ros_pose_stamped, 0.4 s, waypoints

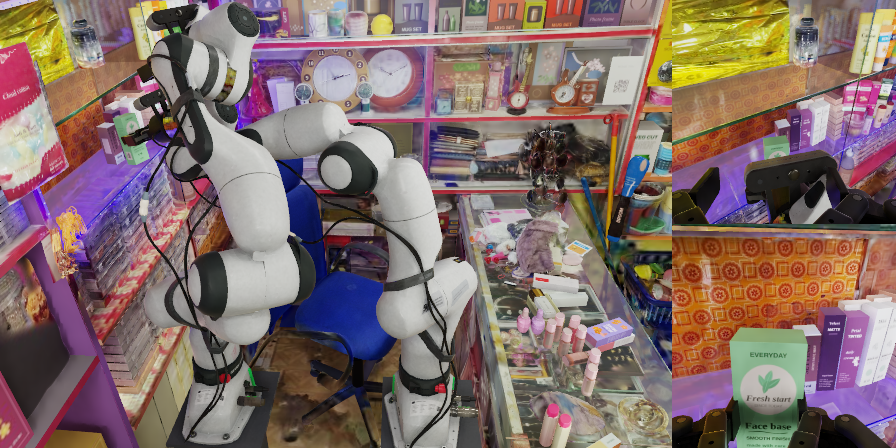R 363 524 612, 33 89 -31, 94 -34 1, 46. L 270 367 802, 51 76 -40, 83 -56 0, 89. Camera -889 -178 1111, 85 11 -52, 10 -99 -5
right_pose: {position: {x: 0.3627, y: 0.5243, z: 0.6115}, orientation: {x: -0.662, y: -0.467, z: -0.483, w: 0.333}}
right_gripper: {position: 0.0459}
left_pose: {position: {x: 0.2704, y: 0.3669, z: 0.8019}, orientation: {x: -0.739, y: -0.393, z: -0.482, w: 0.259}}
left_gripper: {position: 0.0894}

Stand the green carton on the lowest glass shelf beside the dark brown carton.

right_pose: {position: {x: 0.3804, y: 0.6266, z: 0.5986}, orientation: {x: -0.623, y: -0.464, z: -0.504, w: 0.376}}
right_gripper: {position: 0.0054}
left_pose: {position: {x: 0.2704, y: 0.3671, z: 0.8020}, orientation: {x: -0.739, y: -0.393, z: -0.482, w: 0.259}}
